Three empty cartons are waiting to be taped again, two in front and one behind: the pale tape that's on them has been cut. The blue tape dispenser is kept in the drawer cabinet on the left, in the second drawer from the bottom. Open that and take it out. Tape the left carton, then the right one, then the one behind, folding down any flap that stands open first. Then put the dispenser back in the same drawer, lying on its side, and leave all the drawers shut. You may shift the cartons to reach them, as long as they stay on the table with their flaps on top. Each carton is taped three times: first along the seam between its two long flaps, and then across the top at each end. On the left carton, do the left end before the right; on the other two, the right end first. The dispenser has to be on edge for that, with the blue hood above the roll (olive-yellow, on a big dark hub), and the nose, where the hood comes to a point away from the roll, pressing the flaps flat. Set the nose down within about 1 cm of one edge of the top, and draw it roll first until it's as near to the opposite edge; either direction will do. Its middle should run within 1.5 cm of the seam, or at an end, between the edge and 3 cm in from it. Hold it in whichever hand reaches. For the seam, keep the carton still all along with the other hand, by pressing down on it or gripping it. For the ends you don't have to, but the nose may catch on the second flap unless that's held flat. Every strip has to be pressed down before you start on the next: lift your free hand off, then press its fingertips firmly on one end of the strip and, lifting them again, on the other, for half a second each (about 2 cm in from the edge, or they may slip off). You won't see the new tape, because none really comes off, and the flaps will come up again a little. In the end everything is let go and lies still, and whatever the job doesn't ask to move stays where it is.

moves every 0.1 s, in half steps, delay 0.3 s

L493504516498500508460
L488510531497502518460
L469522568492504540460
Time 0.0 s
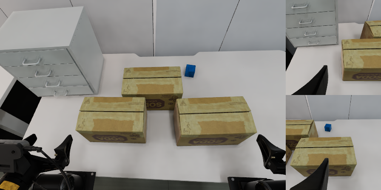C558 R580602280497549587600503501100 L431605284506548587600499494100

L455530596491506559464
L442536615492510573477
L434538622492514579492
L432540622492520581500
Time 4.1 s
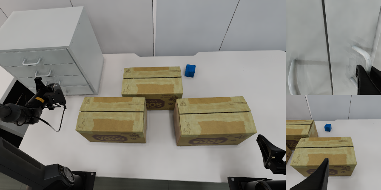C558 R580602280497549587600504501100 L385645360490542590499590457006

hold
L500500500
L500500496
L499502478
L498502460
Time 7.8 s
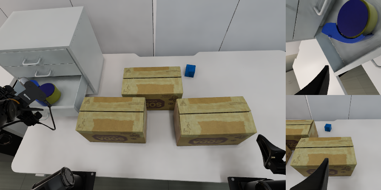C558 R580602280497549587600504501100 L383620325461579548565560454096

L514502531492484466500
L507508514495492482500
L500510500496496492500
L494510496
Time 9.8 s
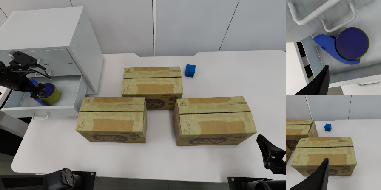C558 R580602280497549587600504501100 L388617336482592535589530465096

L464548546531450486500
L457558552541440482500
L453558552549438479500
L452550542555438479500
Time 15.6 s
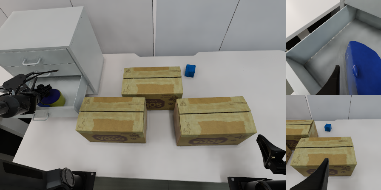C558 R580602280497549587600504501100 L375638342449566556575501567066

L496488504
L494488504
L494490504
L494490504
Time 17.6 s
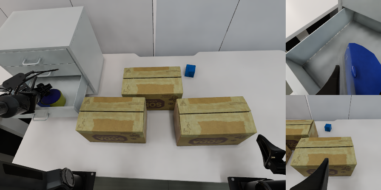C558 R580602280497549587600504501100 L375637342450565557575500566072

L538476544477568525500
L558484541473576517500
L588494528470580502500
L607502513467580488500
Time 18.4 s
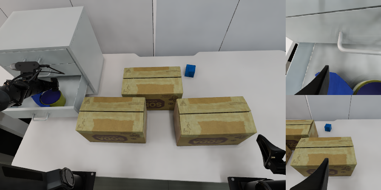C558 R580602280497549587600504501100 L391631353486573567599515505096

L550504453452570502500
L514516453449566517500
L476520453446562531500
L454518452446560539500
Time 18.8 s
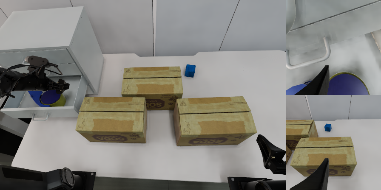C558 R580602280497549587600504501100 L403628349513584553595506469096

L448512455452550537500
L452508458459540530500
L472510467471524518500
L489510477480514507500
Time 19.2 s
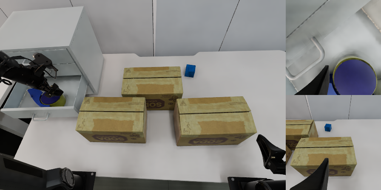C558 R580602280497549587600504501100 L397628344507597524576511436096

L501512484488508501500
L505512488490506499500
L507512488490506497500
L507512488490504497500
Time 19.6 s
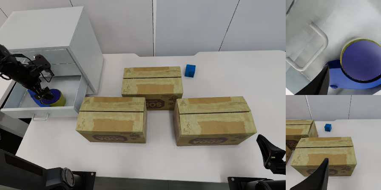C558 R580602280497549587600504501100 L392628341500599515569511428096

L505510490492504498500
L504506496
L502502498
hold
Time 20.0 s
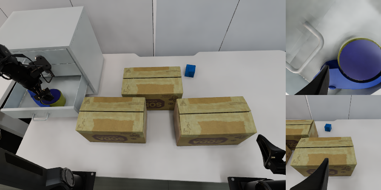C558 R580602280497549587600504501100 L393629340501599512568508427096

hold
hold
hold
R485502511498492506482 L500506500
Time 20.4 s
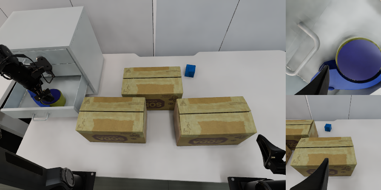C558 R580602280497549587600504501100 L393629340502599511567507426096

R469506520497484510482 L502514500
R428512542493466524490 L504528502
R393516562490454535500 L506542500
R363518567486448543500 L502548504
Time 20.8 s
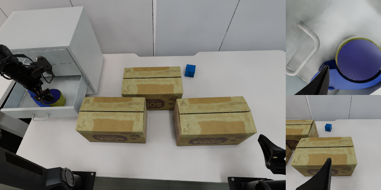C558 R579603280495550587600504503087 L393629340502599511567507426096

R349518566486448545500 L500550508
R343516560488454543500 L498544508
R339516554488462541500 L498540508
R338514548490476535500 L498530508
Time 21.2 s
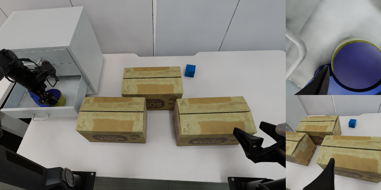C558 R559607290459552575591528530082 L394636339502600509567505426096

R338514542492484532500 L500522506
R340514534495492528500 L500514504
R339510530499498528500 L500508504
R367504523503502524500 L500506502502500502460
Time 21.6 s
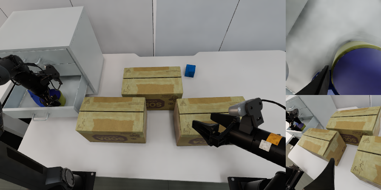C558 R535610297437549560577546544082 L394641340502600509567505426096

R395502517503504520500 L500506502502500502460
R440498511503504512500 L500506500502500502460
R468494508502504508500 L500506500502500500460
R486494505 L500500500502498500460
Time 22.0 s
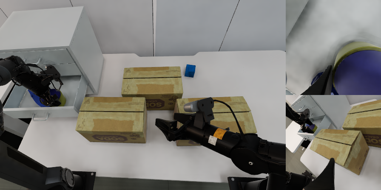C558 R509615301430543557570557544082 L394641340502600510566506425087

R492496502 L500496500
R494496504 L500476500
R494496502 L500458500
R496496502 L514430503508494500490
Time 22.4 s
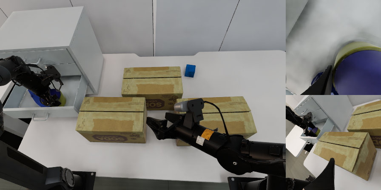C558 R506615302429541558569559542082 L394641340501599510566506425087

R498498502 L526406509518488497490
L563390515532472490490
L593382519543458482490
L625388514543446470490
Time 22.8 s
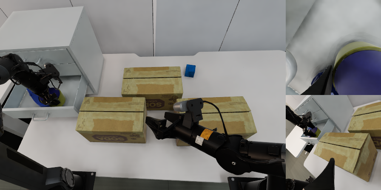C558 R505615302429540559569559543082 L395637340501599511567507426087

L639396511540442460490
L646412503526438455490
L650424494514436451490
L651438486501436450490
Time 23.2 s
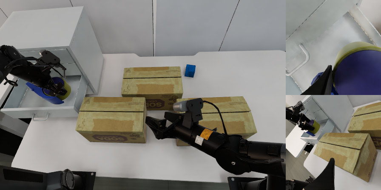C558 R505615302429540559569559543082 L414620341507595532584511448087

L649446480493436448490
L651450472489438446490
L653452468489438444490
L652450466493440440490
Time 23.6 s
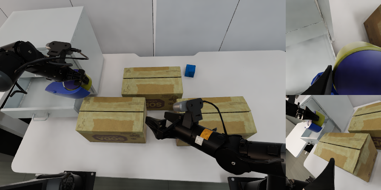C558 R505615302429540559569559543082 L439612340518591538597490479087

L651448468497440436490
L645454471499440432490
L643460473498440428490
L633468473496446428490
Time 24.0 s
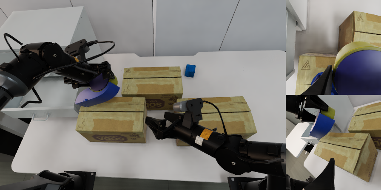C558 R505615302429540559569559543082 L465607334530587539592463513087

L623472476496452430490
L589472483501464444490
L562470491504476458490
L532470500505486474490
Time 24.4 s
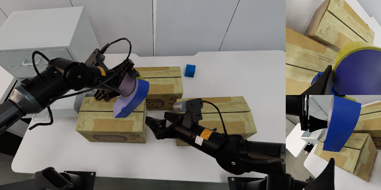C558 R505615302429540559569559543082 L488607327545576547565436541087

L514468505507494484490
L506468508507496490490
L504470506508498492490
L504470506508498492490
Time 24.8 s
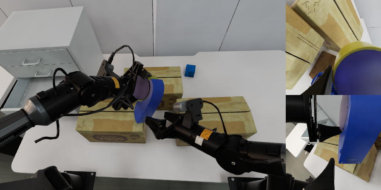C558 R505615302429540559569559543082 L495607325551570550551429548087

L504470506508500492490
L504474506508500494490
L504482504506500496490
L502486504
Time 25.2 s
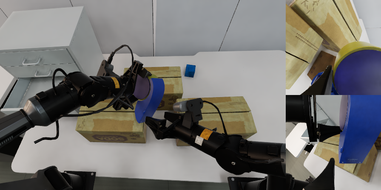C558 R505615302429540559569559543082 L495606326551569551550427548087

L502490502
L502494502
hold
hold
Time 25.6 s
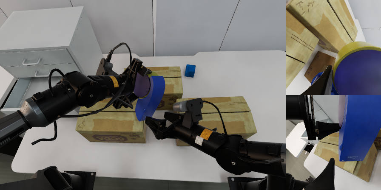C558 R505615302429540559569559543082 L495603326553566553548425546087

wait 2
R496502502500498502500
R494502506
R487506513502498504500
R483510519502498506500
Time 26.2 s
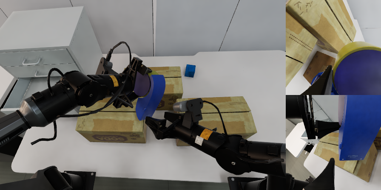C558 R505615302429540558568559543082 L495603326553566553548425546087

R477510521502498506500
R475508521
R473508523
R473508523
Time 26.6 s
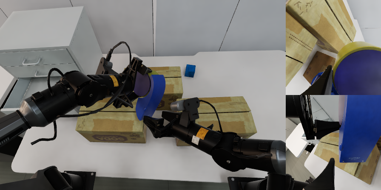C558 R502617304427538557567560544082 L495603326553566553548425546087

R477508521
R479508519
R487506515
R491502512
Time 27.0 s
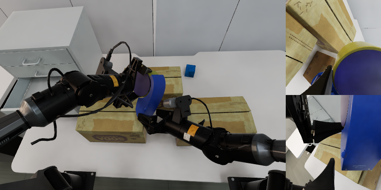C558 R498618307427538557566560545082 L496603326553566553548425546087

R496500508
R500498506
R500498504500502502460
R500498504500502502460
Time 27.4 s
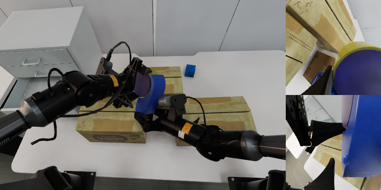C558 R496620309427537557566560545082 L496603326553566553548425546087

R500498502500502502460
R500498502500500502460
R500498500500500502460
R500498500500500502460
